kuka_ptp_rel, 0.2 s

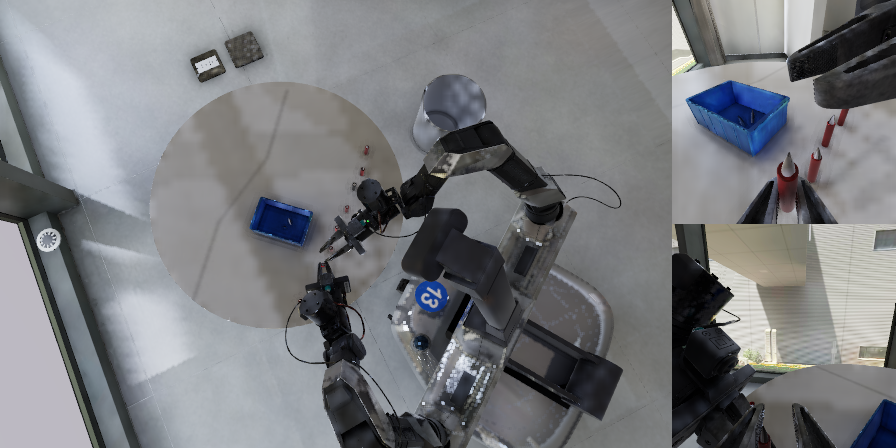R joints 47 110 -66 -45 16 -28, 385 81 568, 39 90 -21, 92 -40 0, 21. L joints -30 91 -42 -35 -6 23, 380 108 501, 55 -58 -60, -72 -69 1, 10. Camera 313 165 1508, 9 -16 -98, -86 -51 0

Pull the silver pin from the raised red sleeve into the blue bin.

R: PTP_REL {A1 -0.17, A2 0.27, A3 -0.52, A4 0.02, A5 0.56, A6 -0.08}
R: GRIP(21.2)
L: PTP_REL {A1 0.77, A2 -0.37, A3 -2.16, A4 3.25, A5 -1.83, A6 0.95}
L: GRIP(0.0)
